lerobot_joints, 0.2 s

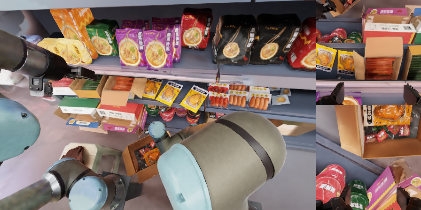R joints 129 -53 122 -183 -94 8, 384 161 492, 34 21 -92, -52 86 1, 70. L joints 73 -128 113 -105 -82 -14, 372 374 978, 50 1 -86, 0 100 1, 87. Camera 85 11 1308, 51 17 -85, 17 -98 -9
{"right_j1.pos": 129.2, "right_j2.pos": -52.8, "right_j3.pos": 121.9, "right_j4.pos": -183.0, "right_j5.pos": -93.5, "right_j6.pos": 8.2, "right_grip.pos": 80, "left_j1.pos": 73.0, "left_j2.pos": -127.6, "left_j3.pos": 112.7, "left_j4.pos": -104.7, "left_j5.pos": -81.5, "left_j6.pos": -14.1, "left_grip.pos": 99}

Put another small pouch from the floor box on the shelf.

{"right_j1.pos": 133.8, "right_j2.pos": -46.0, "right_j3.pos": 114.9, "right_j4.pos": -175.7, "right_j5.pos": -92.5, "right_j6.pos": 11.4, "right_grip.pos": 80, "left_j1.pos": 73.0, "left_j2.pos": -127.6, "left_j3.pos": 112.7, "left_j4.pos": -104.7, "left_j5.pos": -81.5, "left_j6.pos": -14.1, "left_grip.pos": 99}
